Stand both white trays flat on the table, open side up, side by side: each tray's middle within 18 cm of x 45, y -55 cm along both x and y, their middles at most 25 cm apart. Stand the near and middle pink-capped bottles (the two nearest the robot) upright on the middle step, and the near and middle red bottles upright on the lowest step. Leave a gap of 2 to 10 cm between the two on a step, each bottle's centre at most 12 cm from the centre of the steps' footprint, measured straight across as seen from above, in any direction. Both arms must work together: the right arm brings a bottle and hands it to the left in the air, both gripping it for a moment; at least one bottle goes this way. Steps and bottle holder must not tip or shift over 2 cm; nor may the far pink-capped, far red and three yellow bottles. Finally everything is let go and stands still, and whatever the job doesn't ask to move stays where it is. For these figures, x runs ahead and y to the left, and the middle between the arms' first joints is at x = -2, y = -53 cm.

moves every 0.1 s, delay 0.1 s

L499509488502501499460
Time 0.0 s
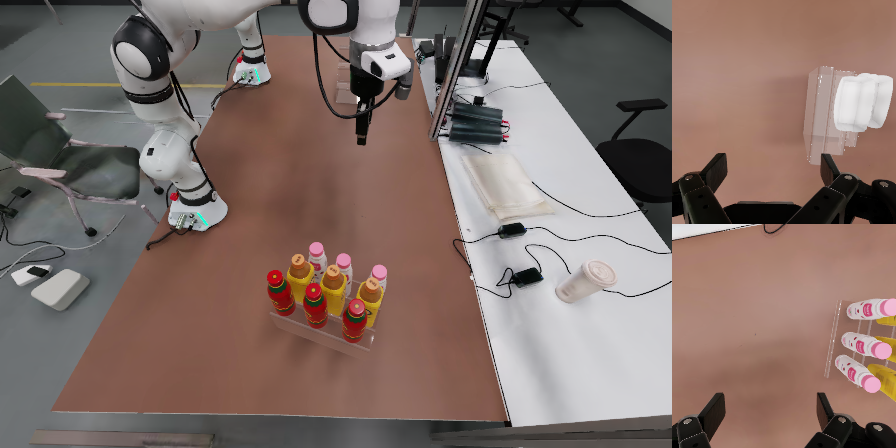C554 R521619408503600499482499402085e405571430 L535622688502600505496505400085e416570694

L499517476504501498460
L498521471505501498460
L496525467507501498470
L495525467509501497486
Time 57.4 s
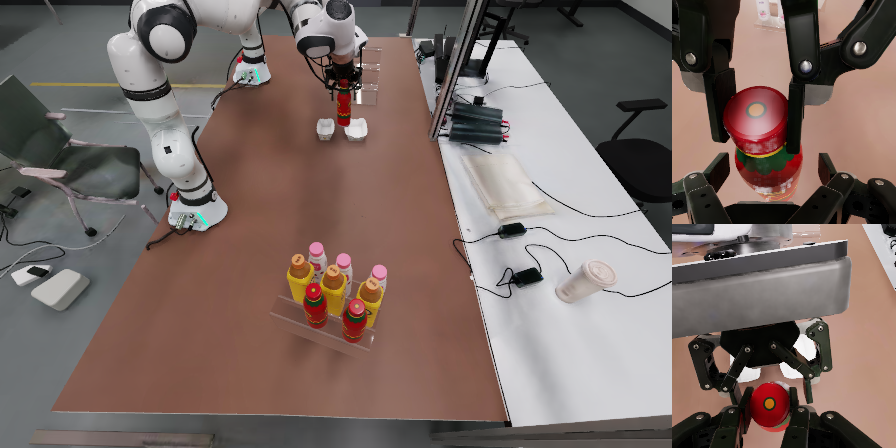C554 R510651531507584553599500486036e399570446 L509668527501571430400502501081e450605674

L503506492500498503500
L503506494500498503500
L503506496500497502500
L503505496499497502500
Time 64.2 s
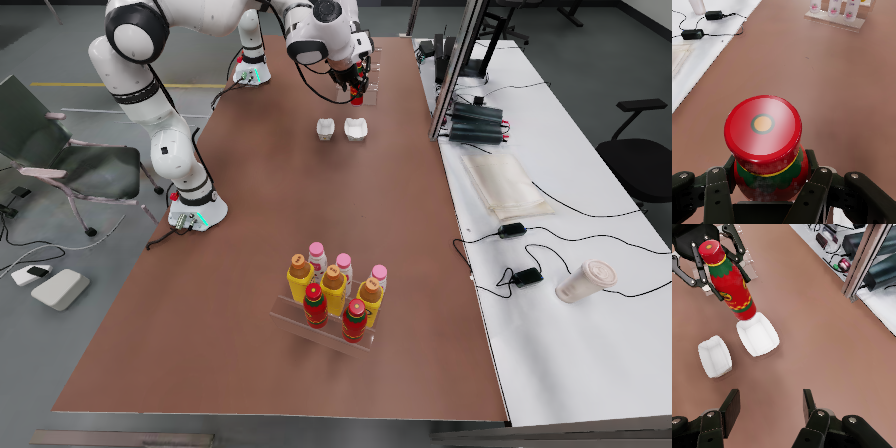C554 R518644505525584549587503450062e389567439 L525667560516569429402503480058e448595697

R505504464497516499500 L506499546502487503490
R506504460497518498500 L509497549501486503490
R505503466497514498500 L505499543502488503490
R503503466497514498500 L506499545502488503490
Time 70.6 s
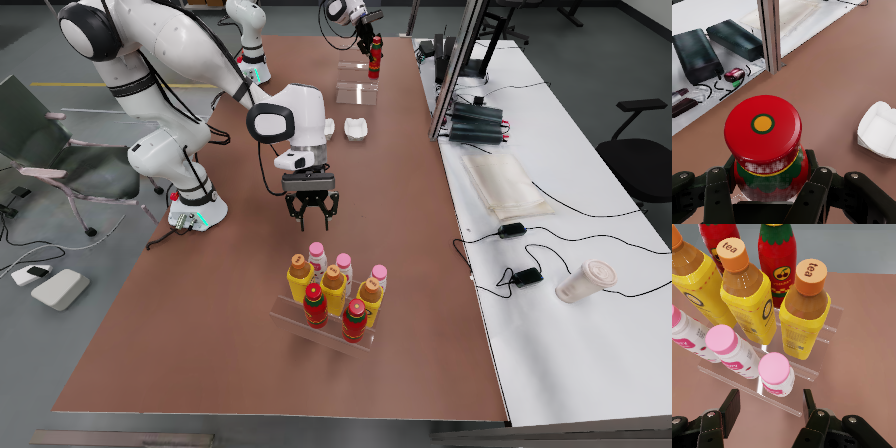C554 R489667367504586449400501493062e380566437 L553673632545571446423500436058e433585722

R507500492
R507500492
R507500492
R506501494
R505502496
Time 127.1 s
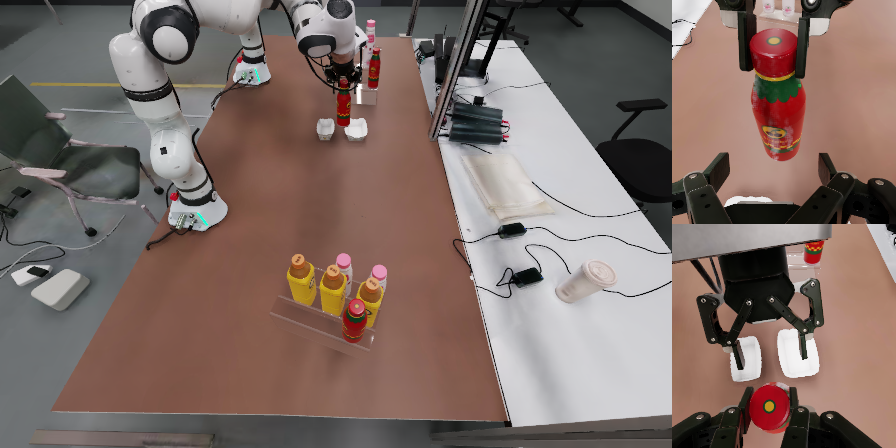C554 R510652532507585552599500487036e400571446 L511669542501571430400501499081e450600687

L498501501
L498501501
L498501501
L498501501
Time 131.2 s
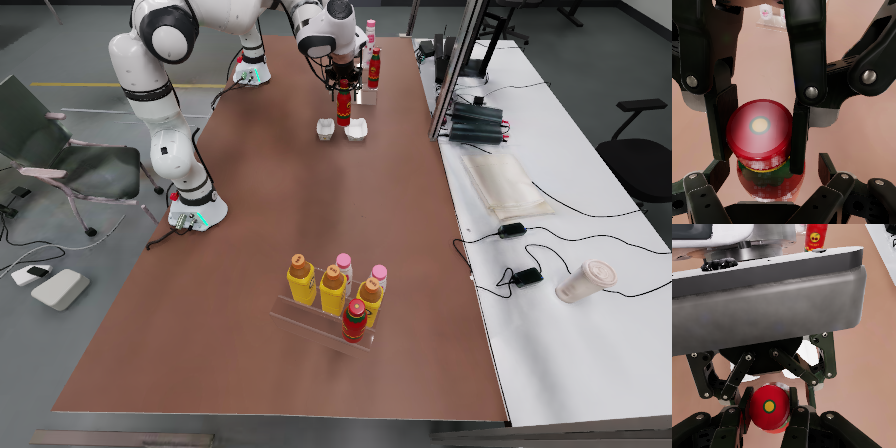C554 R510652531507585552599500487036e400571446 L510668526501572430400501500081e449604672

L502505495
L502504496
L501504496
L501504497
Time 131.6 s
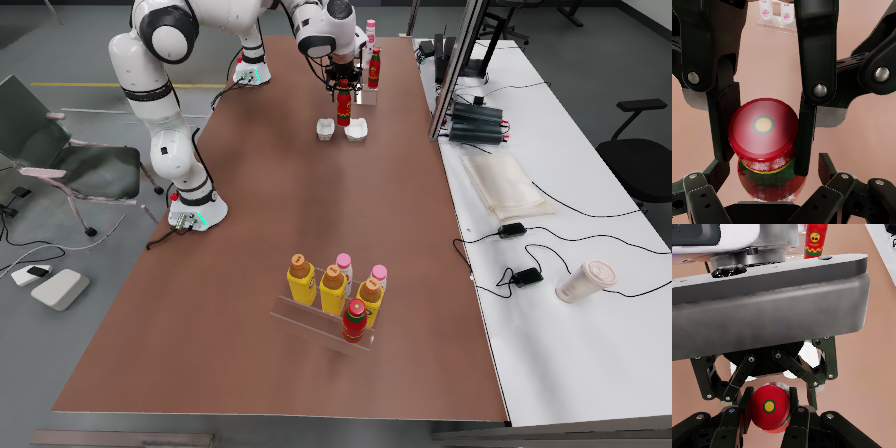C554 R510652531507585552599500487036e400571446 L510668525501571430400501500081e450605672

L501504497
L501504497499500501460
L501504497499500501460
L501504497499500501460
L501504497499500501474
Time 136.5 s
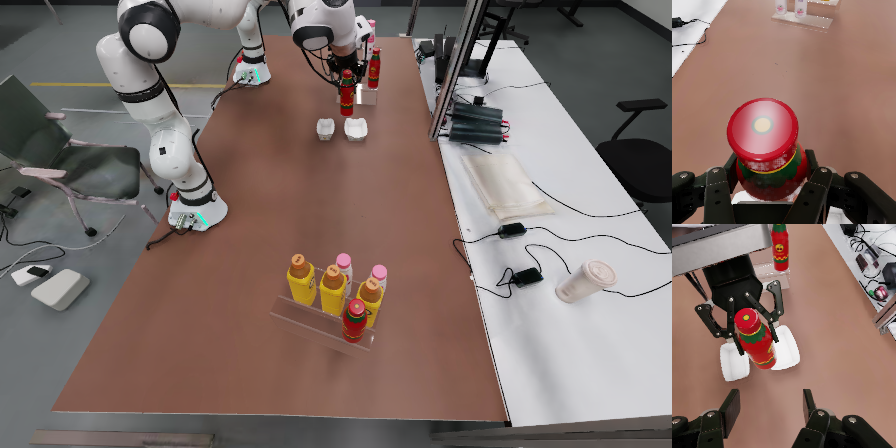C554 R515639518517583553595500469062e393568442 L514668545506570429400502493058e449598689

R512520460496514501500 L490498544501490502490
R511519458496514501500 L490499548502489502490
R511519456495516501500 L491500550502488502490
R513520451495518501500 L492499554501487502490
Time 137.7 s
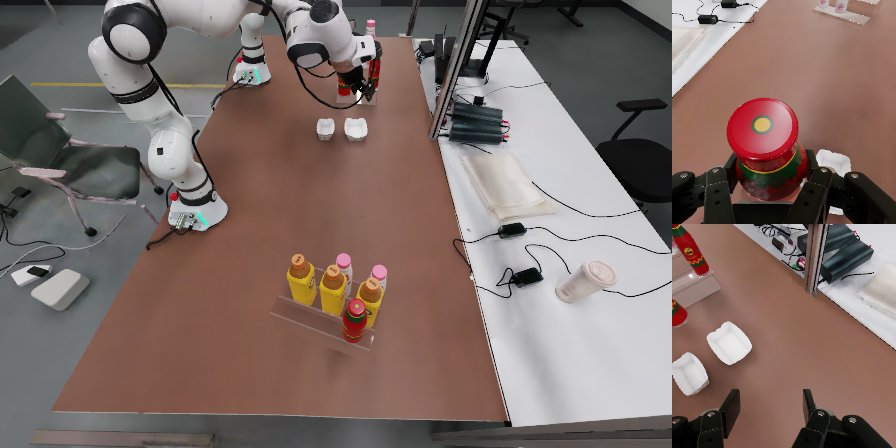C554 R526642494537583542573503432062e389567439 L512665581522569432405500469058e432582711

R505519457495514502500 L498501544502487501490
R505519456495515502500 L500503546502487501490
R505519454495516501500 L502504547502487501490
R505520451495518501500 L503503550501486500490
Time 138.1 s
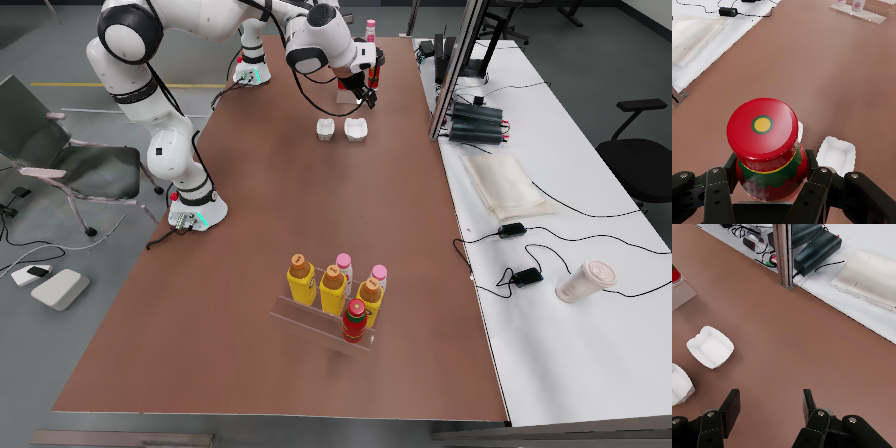C554 R529643485542583537562504421062e388567438 L512664593528570434408500461058e425578717

R505521446495519501500 L505505554501486500490
R504521444495521502500 L507508556501486500490
R503520447495519502500 L507509549501487500490
R502520446495520502500 L509510548501488500490
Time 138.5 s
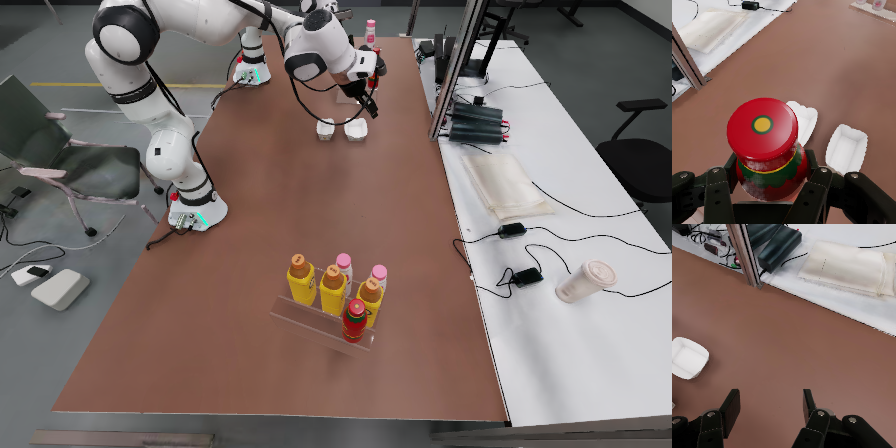C554 R532645473548584528545504411062e387567437 L513665608534570437412500453058e418576723

R501519444495521501500 L510510546501489500490
R500519450495518501500 L509508538501491500490
R499519448496519501500 L511509538501492500490
R498520446496521501500 L512510538501493499490
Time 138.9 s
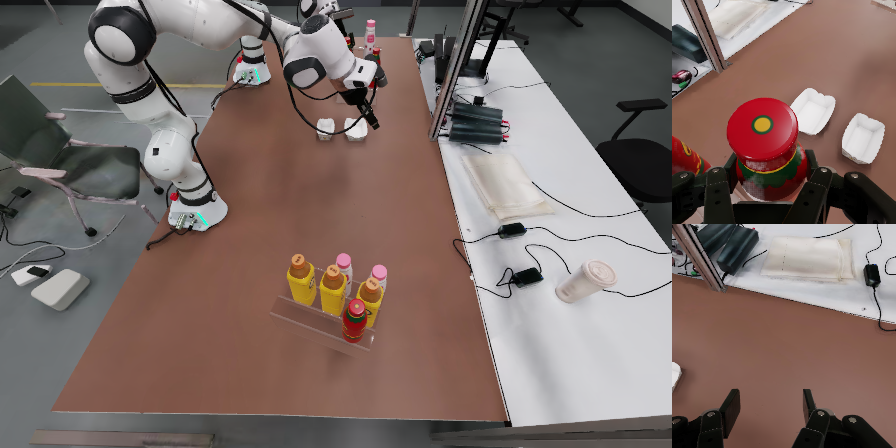C554 R534646461552584517527503404062e387567437 L515668620538571440416499445058e413575727

R497518453496518501500 L510508531500495498490
R496519450496519501500 L512510532500496498490
R495519448496520502500 L513511533500497498490
R495518455496517502500 L511509528499498498490
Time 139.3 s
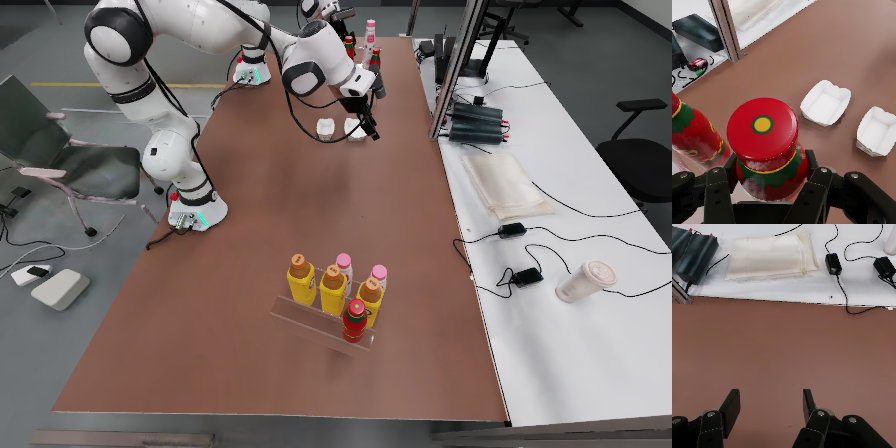C554 R535648451553584508509504400062e386566436 L518670628540572443419499441058e412575729

R494519452496518501500 L508505519
R493519450496520501500 L504501509498500498490
R493519456496517501500 L501498503497500498490
R492519454496518502500 L500497500497500498490
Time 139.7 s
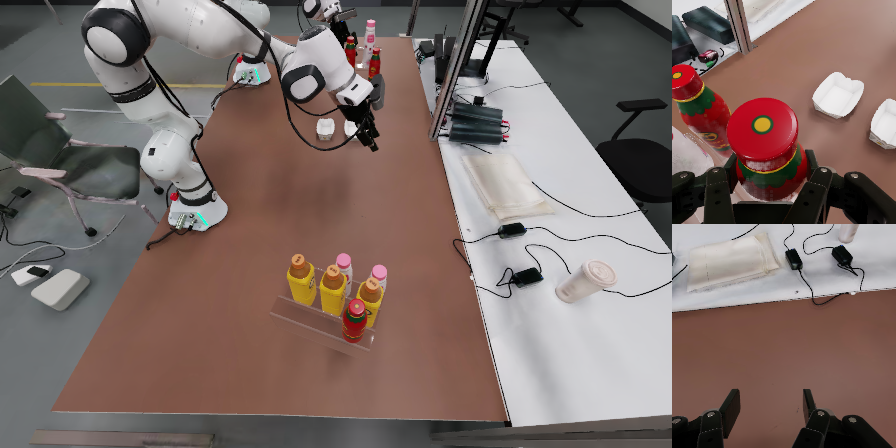C554 R535649439553585497489503401062e386566435 L521673635542573445420500440058e411576730

R491520451497519502500 L500497500497500498490
R491519457497516502500 L500498501497501498490
R490521453496518503500 L500498501497501498490
R488522450496520503500 L500498501497501498490
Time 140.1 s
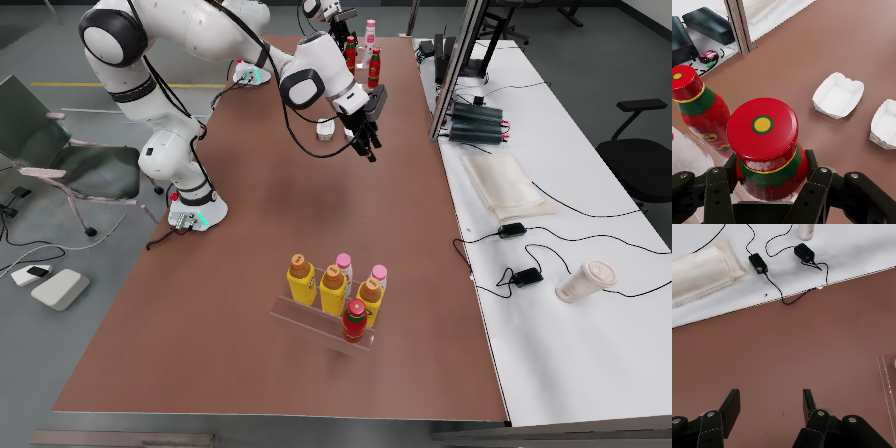C554 R534650428552584487470504405062e386566435 L521673635542572445420500439058e411576730

R489521457496517503500 L500498501497500499490
R489522454497518503500 L500498501497500499490
R488523451497520504500 L500498501497500499490
R489522456497517504500 L500498501497500499490
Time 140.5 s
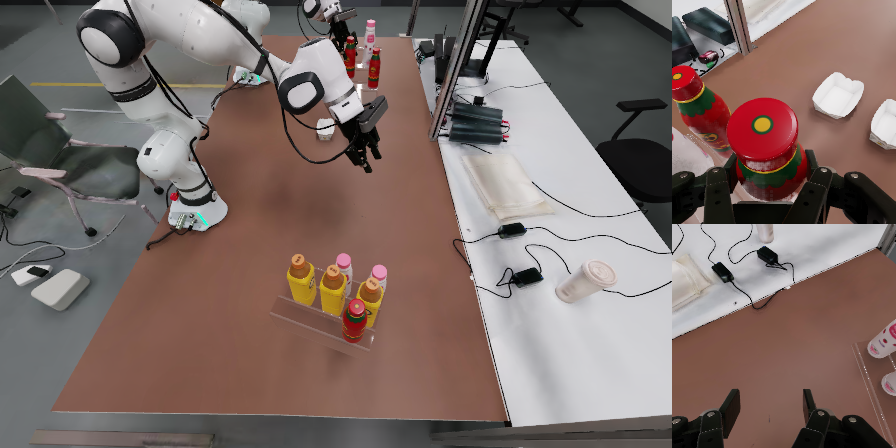C554 R531652415548584477450504413062e386566434 L521673635542572445420500440058e411576730

R489523453496518504500 L500498501497500499490
R489523450496519504500 L500498501
R491522455496517504500
R491522452497518504500
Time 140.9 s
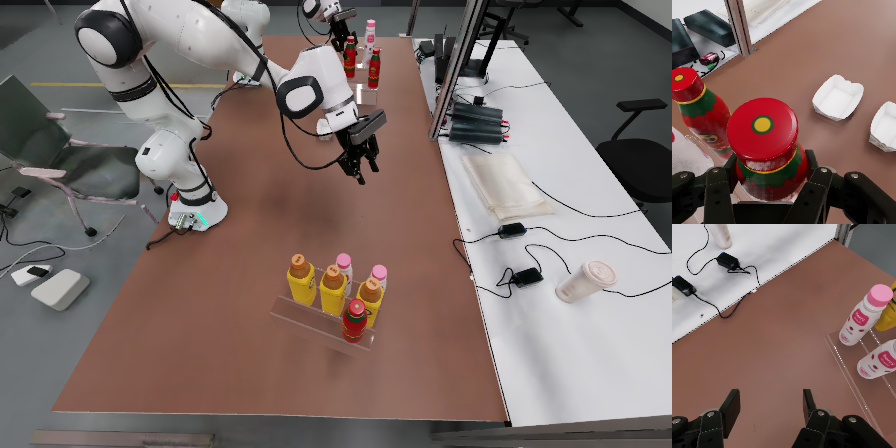C554 R528654406543585469436504423062e386566434 L521672635542572445421500439058e412576730

R491522449497520504500
R492521453496517503500
R491522449496518503500
R489523447496519504500
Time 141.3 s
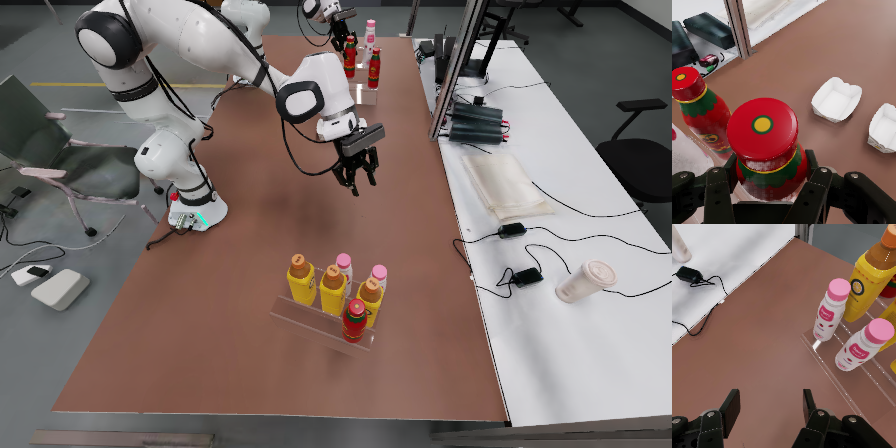C554 R524656394535585461421504438062e388567432 L521672635542570443420499440058e412577732

R489521451497517504500
R488521449497518504500
R486521447496519504500
R487521451496518504500
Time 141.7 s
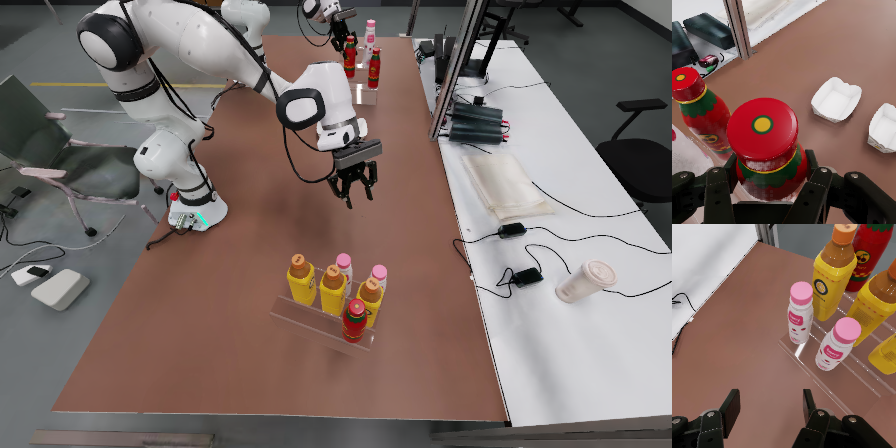C554 R520659383527586456411504455062e390567431 L520672635542570443420499440058e412578733

R486521450496518504500
R486521452496517504500
R486520453496516504500
R489519460496512504500
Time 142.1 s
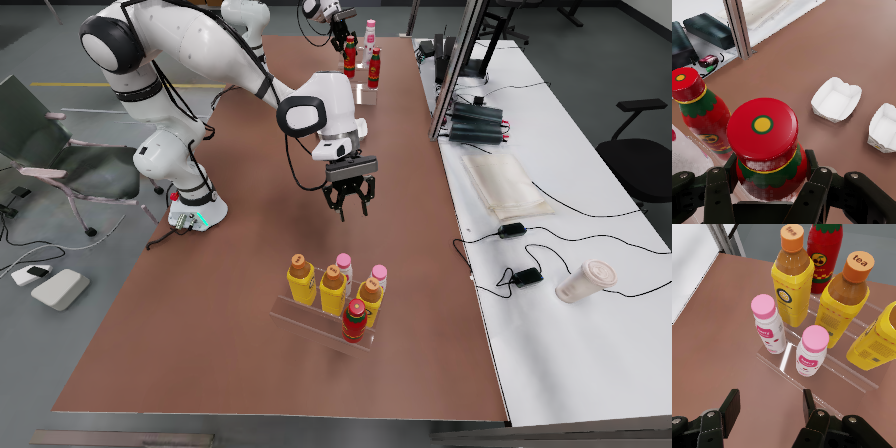C554 R515661372518586452404504472062e392568429 L520672635542570443420499440058e412578733

R491518464496510504500
R491517468496508505500
R491516470496508505500
R492516472496507505500
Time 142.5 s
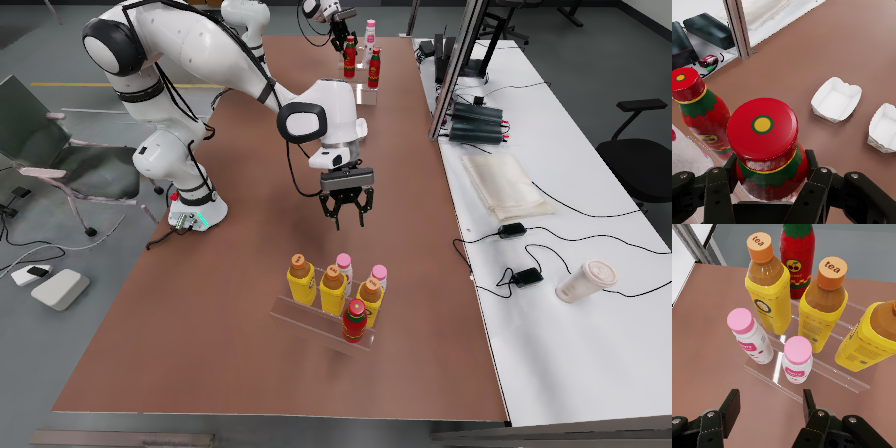C554 R513662366512586451402504483062e394568428 L520672635542570443420499440058e412578733

R493516473496506504500
R493516474496505504500
R493516474496504505500
R493515474496504505500
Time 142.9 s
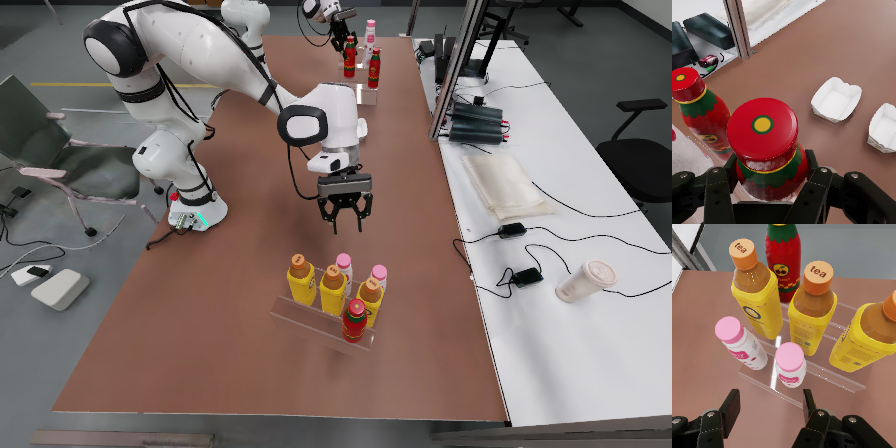C554 R511663363509587451401504489062e395568427 L520672635542570443420499440058e412578733

R494515476496504505500
R495514479496503505500
R496514482496502505500
R497514483496501504500
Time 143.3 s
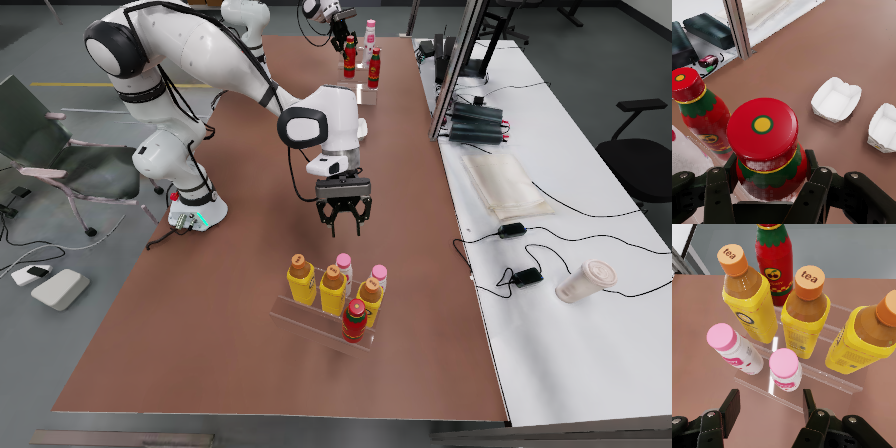C554 R510663361507587451400504492062e396569426 L520672635542570443420499440058e412577732

R497514484496500504500
R497514484496500504500
R497514484496500505500
R497514484496500505500
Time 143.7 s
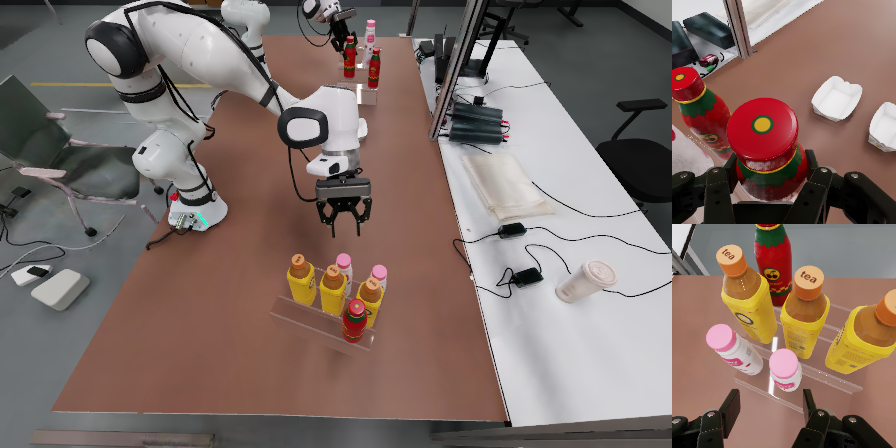C554 R510663361507587450400504493062e396569426 L520672635542571443420500440058e412577732

R497514484496500505500
R497514484496500504500
R497513484496500504500
R498512486496500504500
R499509487497500503500
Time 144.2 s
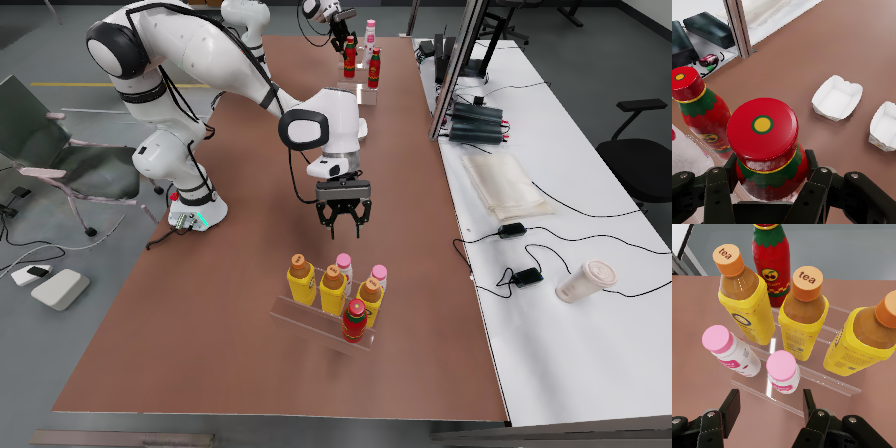C554 R510665360506586450400503493062e397569426 L520673636542571444420500440058e412577732

R499508488497500503500
R498507489497500503500
R498508489497500503500
R498508489497500503500
R498508489497500503500
R498508489497500503500
R498508489497500503500
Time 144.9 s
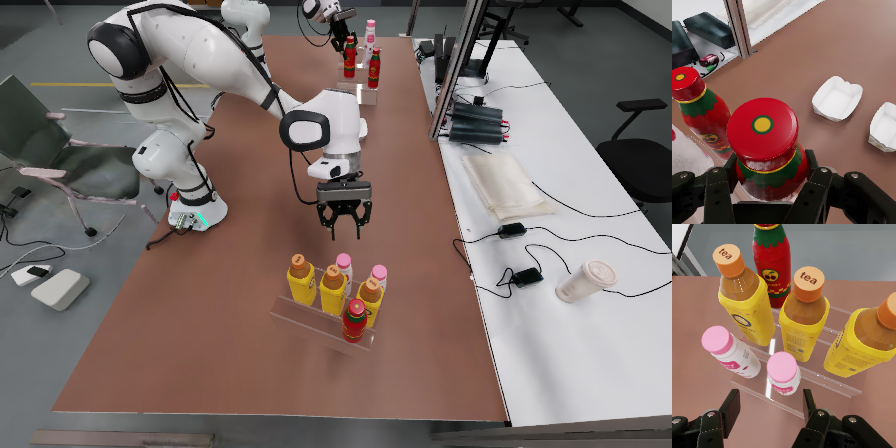C554 R510665359506586449400502493062e397569426 L520672635543571444420500440058e412577732

R498507491498500502500
R499505494
R500502497
hold
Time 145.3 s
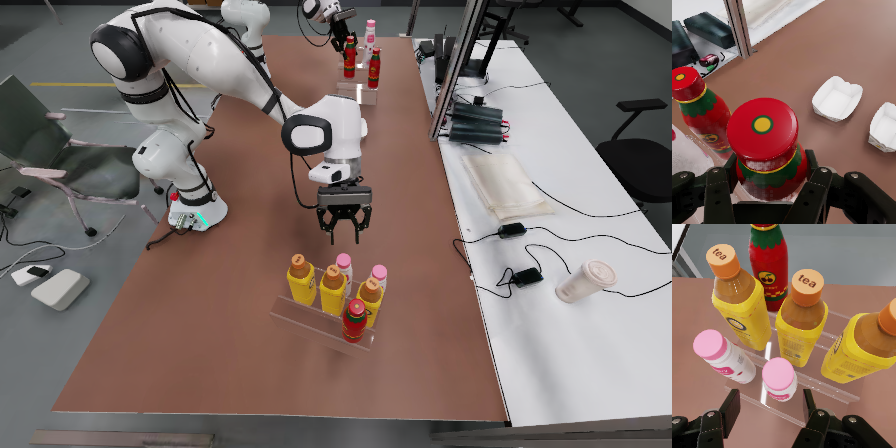C554 R509667357504585448400500493062e399570425 L520672635543571444420500440058e412577732

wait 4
R499508495 L501506501
R499516489 L501513502
R498525483 L501520503
R500530481 L500524503
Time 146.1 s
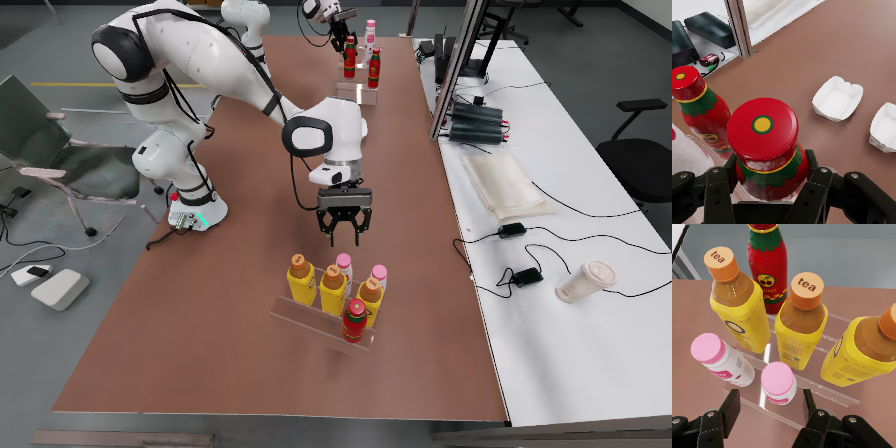C554 R509668355503585447400499493062e400570424 L521673636543571444421499439058e412577732

R500526485 L499522503
R501523489 L498519502
R501518492 L497516502501502499490
R501514493 L497515502501503498490
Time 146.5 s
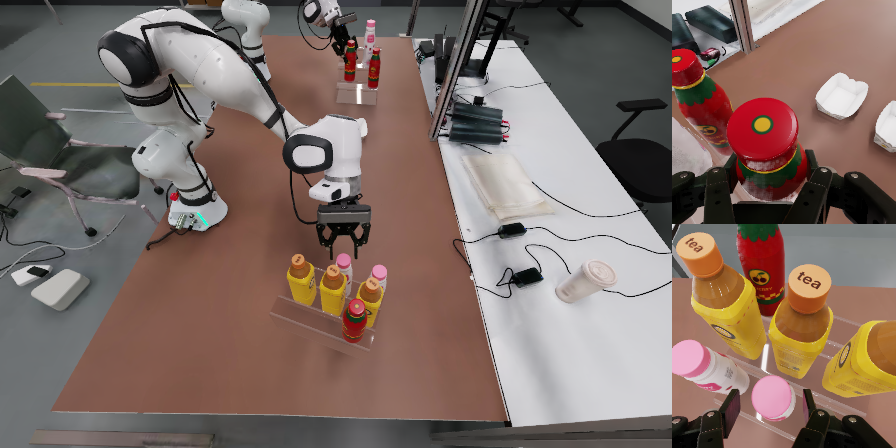C554 R509675350502585447400499493062e404572422 L522678636543571444422498438058e415578731

R501512494 L497514502501503498490
R501511495 L496513502501503499490
R501508497 L495514502501503499490
R501506499 L495515501501503499490
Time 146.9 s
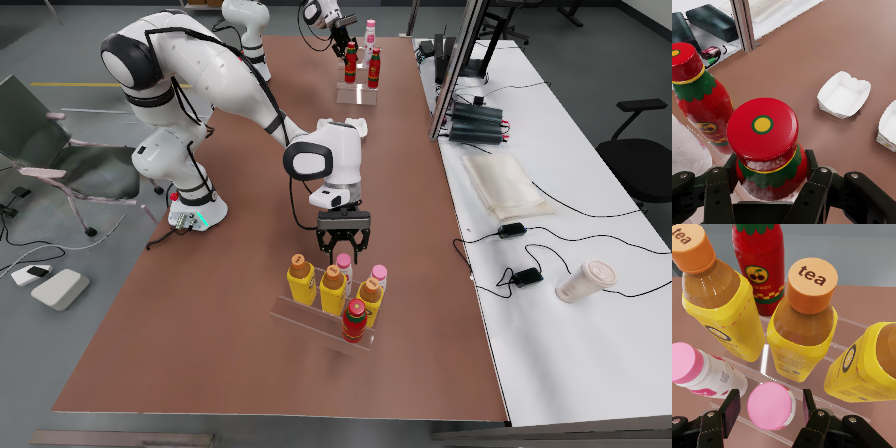C554 R509678348502585447400499493062e405573421 L522679636543571444422499438058e417579730

R501503500 L495517501501503499490
R501502500 L495518501501503499490
R500502500 L494515501501504499490
R500502500 L494513501501504499490
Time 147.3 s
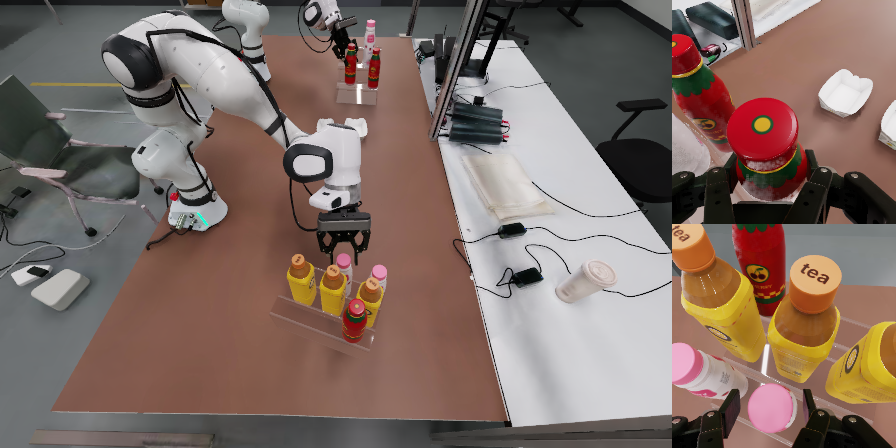C554 R509679347503585447400499493062e406573421 L522681636544571444422499437058e418579730

R500502500 L494510501501504499490
R499502501 L495509500501503499490
R499503501 L494509500501503499490
R499502501 L494509500501503499490
R499502501 L494510501501503499490
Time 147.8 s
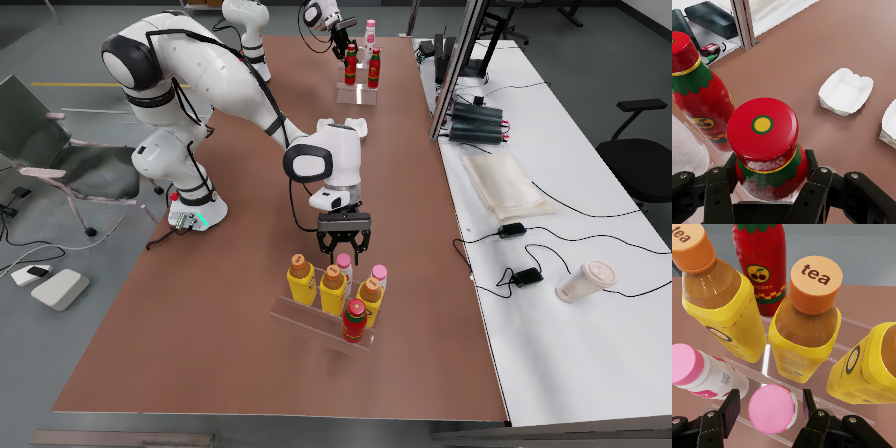C554 R509679347503585447400500493062e406573421 L522682636543571444422499438058e418579730

R499502501 L495510501501503499490
R499502501 L495510502501503499490
R499502501 L494510501501503499490
R499502501 L494509501501503499490
L494509501501503499490
L494510501501503499490
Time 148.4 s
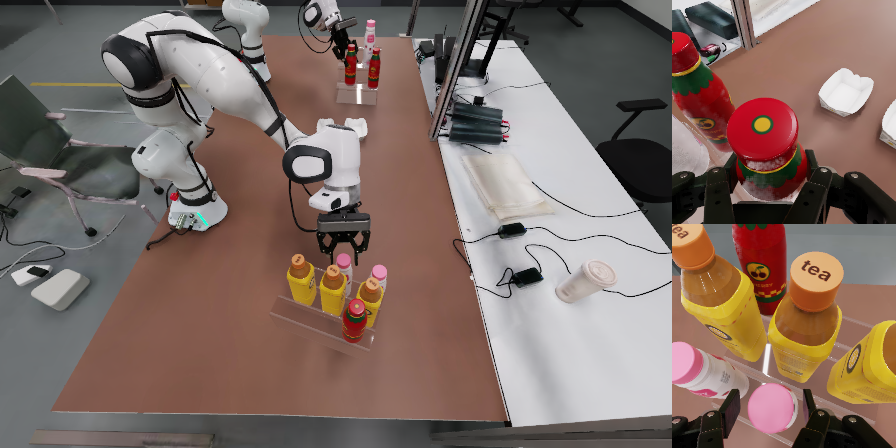C554 R509680347504585447400500493062e406573420 L522682636544571444422499438058e418579730

L494510501501503499490
L494510501501503499490
L494510501501503499490
L494510501501503499490
L494509501501503500490
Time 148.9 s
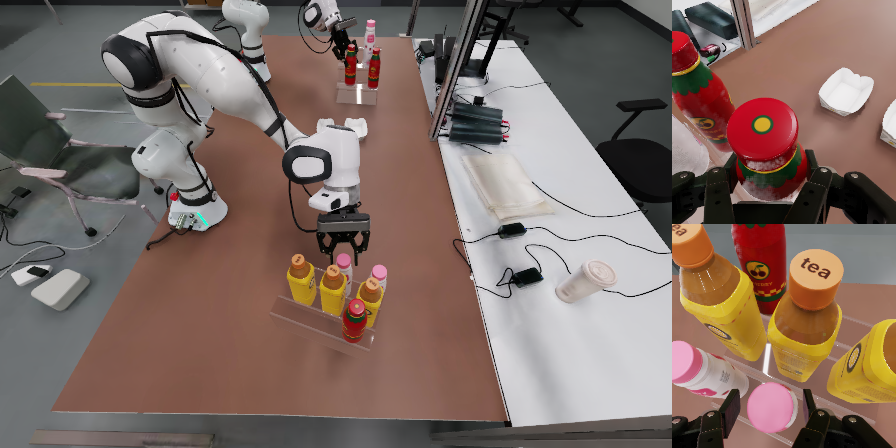C554 R509680347504585447400500493062e406573420 L522683636544571444422500438058e419579730

L495506500
L497502499
hold
hold
